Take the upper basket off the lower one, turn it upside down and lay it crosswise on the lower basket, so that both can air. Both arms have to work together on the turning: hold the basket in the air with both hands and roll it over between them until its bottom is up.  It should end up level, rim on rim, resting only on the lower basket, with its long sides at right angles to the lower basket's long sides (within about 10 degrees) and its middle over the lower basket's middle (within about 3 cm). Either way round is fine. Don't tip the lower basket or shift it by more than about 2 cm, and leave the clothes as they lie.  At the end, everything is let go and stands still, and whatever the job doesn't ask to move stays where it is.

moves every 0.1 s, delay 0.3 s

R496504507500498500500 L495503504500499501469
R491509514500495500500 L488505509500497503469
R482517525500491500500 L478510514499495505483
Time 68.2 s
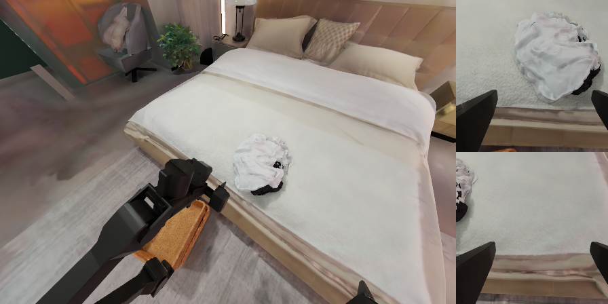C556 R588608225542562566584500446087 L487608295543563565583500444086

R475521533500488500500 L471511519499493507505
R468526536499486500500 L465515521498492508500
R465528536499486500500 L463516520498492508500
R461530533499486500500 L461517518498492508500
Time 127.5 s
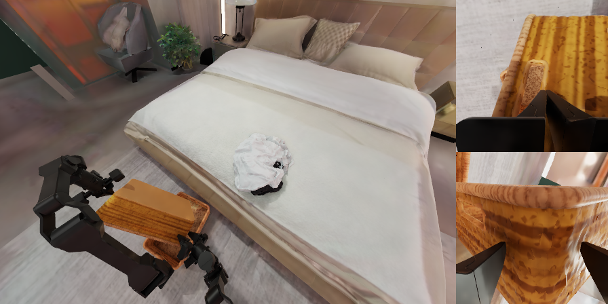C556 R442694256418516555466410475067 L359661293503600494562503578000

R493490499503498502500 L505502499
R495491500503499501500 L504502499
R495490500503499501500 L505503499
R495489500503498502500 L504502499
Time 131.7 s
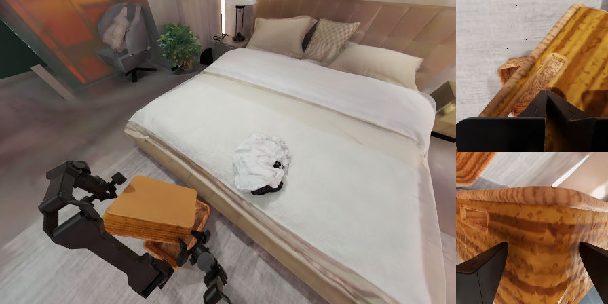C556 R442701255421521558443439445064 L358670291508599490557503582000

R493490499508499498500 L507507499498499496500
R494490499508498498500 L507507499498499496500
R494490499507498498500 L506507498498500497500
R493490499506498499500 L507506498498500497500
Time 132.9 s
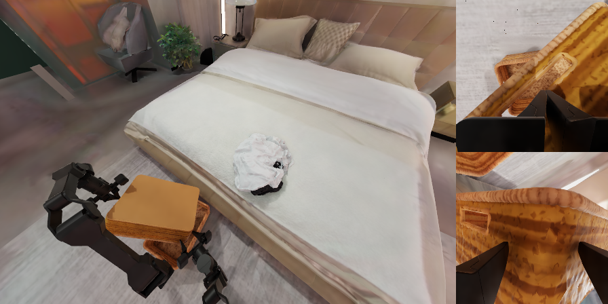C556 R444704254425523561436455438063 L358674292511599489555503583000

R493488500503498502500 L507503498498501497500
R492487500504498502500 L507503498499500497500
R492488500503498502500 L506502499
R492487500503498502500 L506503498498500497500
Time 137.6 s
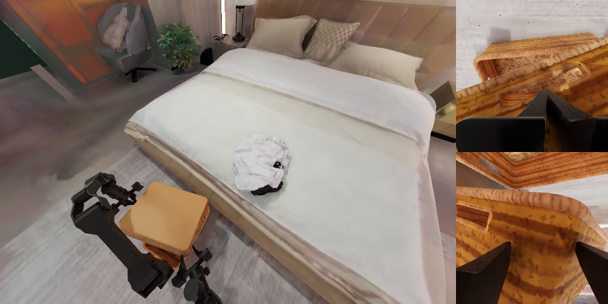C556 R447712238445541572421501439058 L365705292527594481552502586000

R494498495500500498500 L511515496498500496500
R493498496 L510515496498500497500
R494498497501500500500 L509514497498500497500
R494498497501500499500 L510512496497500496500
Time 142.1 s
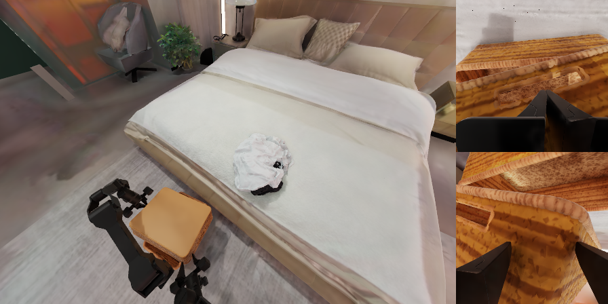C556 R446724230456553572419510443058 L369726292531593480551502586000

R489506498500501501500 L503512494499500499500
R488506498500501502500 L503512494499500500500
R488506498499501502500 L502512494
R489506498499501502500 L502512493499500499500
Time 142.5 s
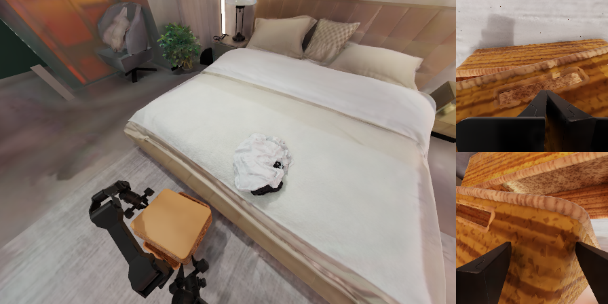C556 R444729228458555572417510444058 L368730292529594482550501587000

R489505499 L503512493
R491505500500500502500 L504512493499500499500
R491504500 L504511494
R492503500499500503500 L505510494
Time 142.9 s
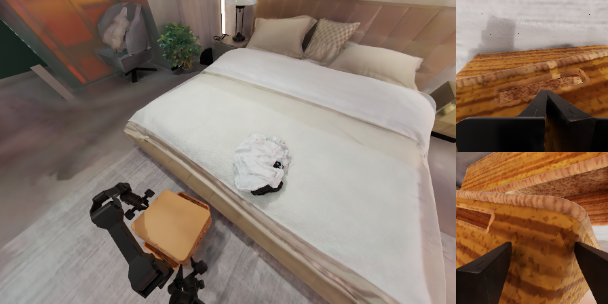C556 R442734226460557572416509446057 L367734291528595483550502587000

R492503501 L504509494499500499500
R493502502 L505509495
R494501502 L506509495
R494501502 L505508495
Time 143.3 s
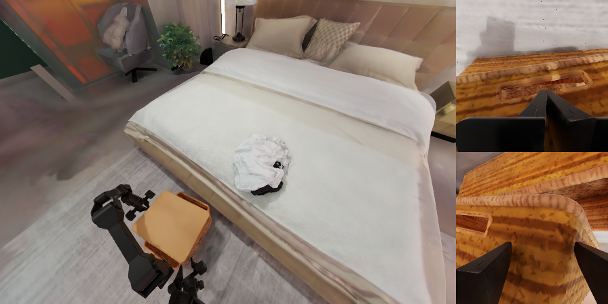C556 R441738225460558571416508447057 L366737290527595483549501587000

R494501503 L506508495498500498500
R494499503 L506507495
R494497503 L505506495
R493498502 L505506495
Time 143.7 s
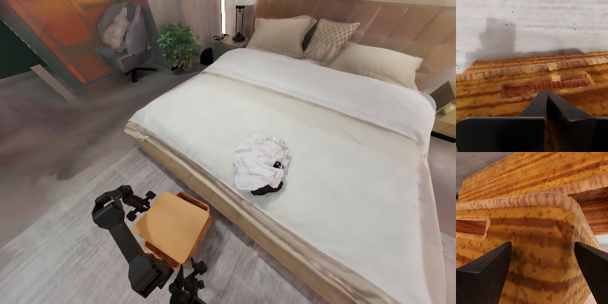C556 R441741225460558571416508446057 L366740290526595484549501587000

R494499502 L506507495
R494498502 L506506495
R493498502 L505506495
R494498503 L505506496
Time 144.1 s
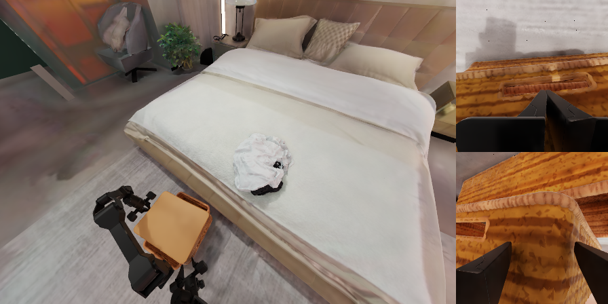C556 R441743225460558571416508446057 L366741290526595484549501587000

R494498503 L506507495
R493497502 L506505495
R493496503 L506505495
R493497503 L506506495
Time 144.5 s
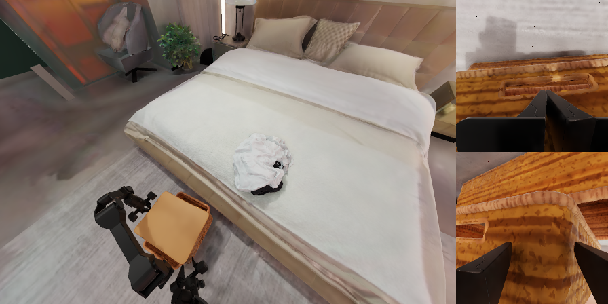C556 R441745225460558571416508446057 L366743290526595483549501587000

R494497503 L506506495
R493495503 L506504495
R493493503 L505503496
R492493503 L506503495
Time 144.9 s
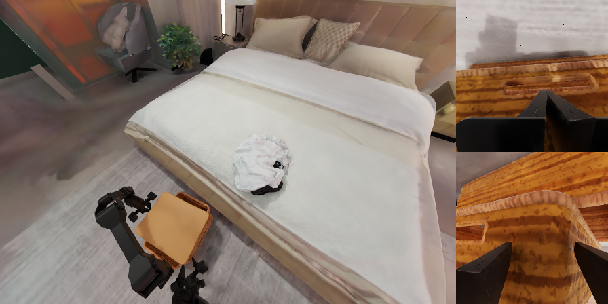C556 R441746225460558571416508446057 L366744290526595483549502587000

R493493503 L506502495
R494493503 L506502495
R494493502 L505503495
R493493502 L505503495
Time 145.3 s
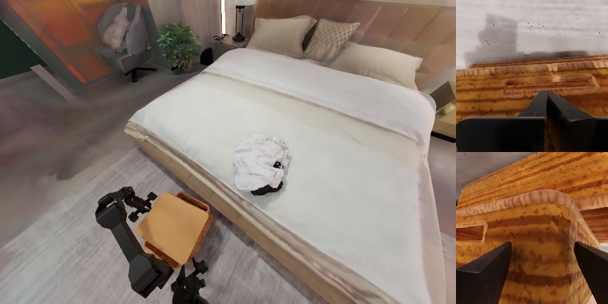C556 R442747225460558571416508446057 L366744290526595483549502587000

R493493503 L505502495
R494493503 L506502495
R494493503 L505502495
R494494503 L505502496
R493494502 L505502496
R494493502 L506503495
R493493502 L505503495
R494494502 L505502495
R493493502 L505502496
R493493502 L507503495
R494493503 L506502495
R493493503 L506502495
R493492503 L505502496
R494493503 L506503495
R494494502 L505503495
R494493503 L506502495
R494493503 L506502496
R493493502 L506503495
R494493503 L505502496
R494493503 L505502496
R493493503 L505503495
R497497501502499502514 L502501498
R501501499 L500498501499500499500
R504502498501500502522 L497498504500500500500
R505503496500500501513 L493498506501500501500
R508500491500499500508 L490494508502500503500
R509496487 L490492508502500503500
R509488483499498500500 L491482506502500504500
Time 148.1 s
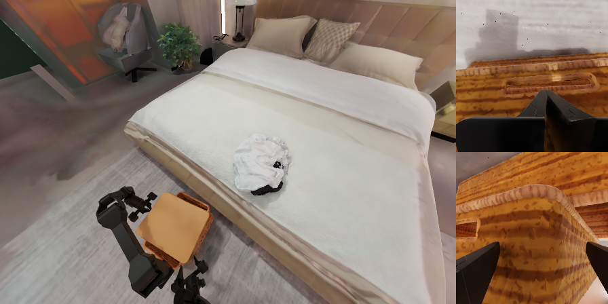C556 R441746225457555572416506446089 L366744290528594482549502587000

R510482482 L490472507503500505500
R512478479499498501500 L494463504503500504500
R512476479498498501500 L496458503503500504500
R510475483 L498456501503500503500
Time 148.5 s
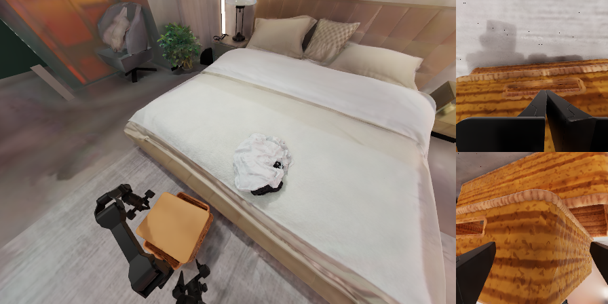C556 R445743220457556570417506444086 L363739293524596485549502587000

R509476486499498501500 L498456500503500503500
R506481490 L500464500
R504485493 L501472500501500502500
R501491497 L501486500
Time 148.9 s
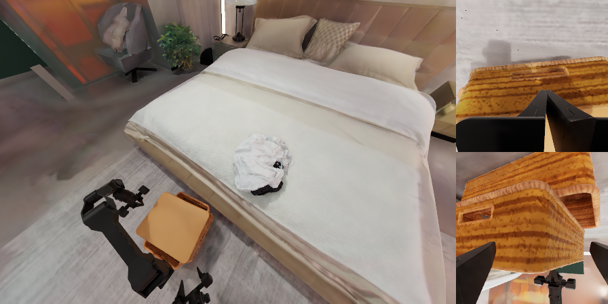C556 R450733212454557568419504442086 L360720295518598490549500587000

R501497499 L501496499
hold
hold
hold
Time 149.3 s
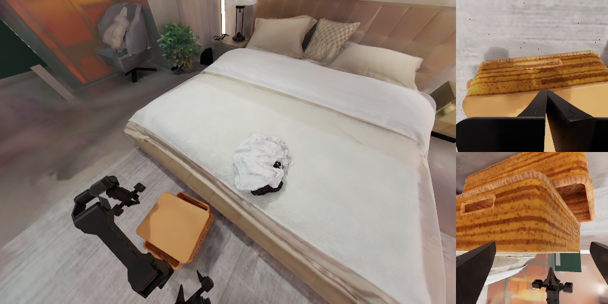C556 R451729210453557568419504441086 L361712295516598490550500587000

L501495499499500499530
L500490500499500500530
L500488501500500500540
L499487501501500500529
L500487501500500500540
L499487500500500500527
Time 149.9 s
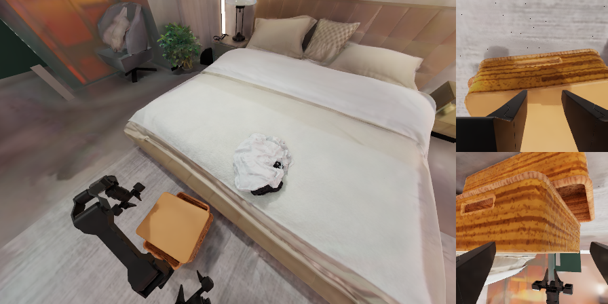C556 R451729210453557568419504441086 L361710294517598489549501587036

L500490500500500500515
L499491501
L499495501
L500498500
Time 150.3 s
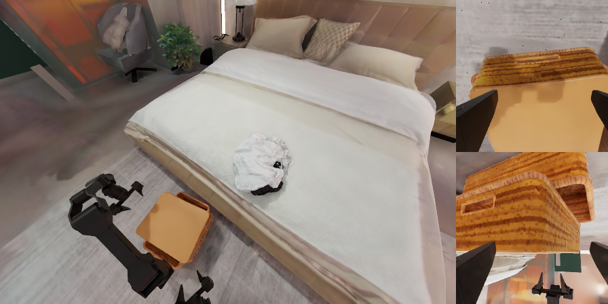C556 R451729210453557568419504441086 L360705295517598490549501587086

hold
hold
hold
hold
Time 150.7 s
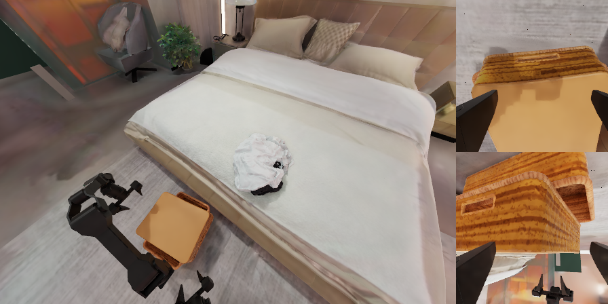C556 R451729210453557568419504441086 L360704294517598489549501587086

hold
hold
hold
hold
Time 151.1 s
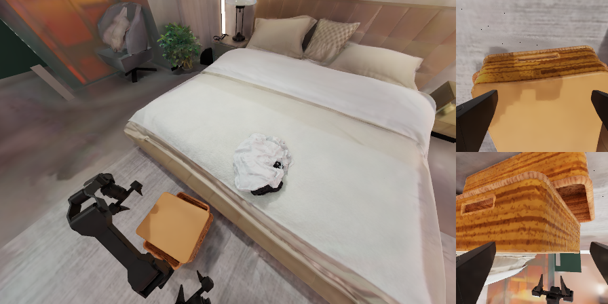C556 R451729210453557568419504441086 L360704294517598489549501587086

hold
hold
hold
hold
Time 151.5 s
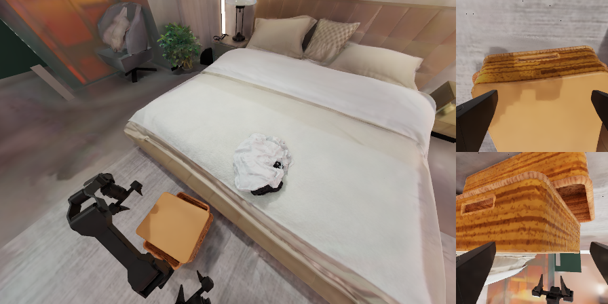C556 R451729210453557568419504441086 L360704294517598489549501587086

hold
hold
hold
hold
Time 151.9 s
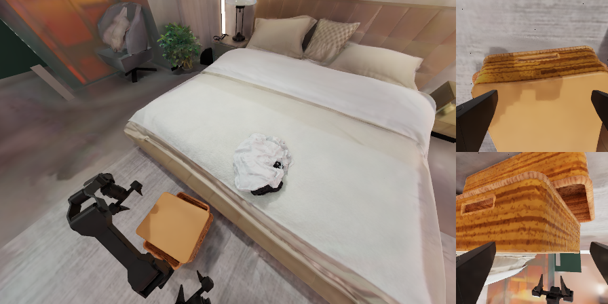C556 R451729210453557568419504441086 L360704294517598489549501587086

done
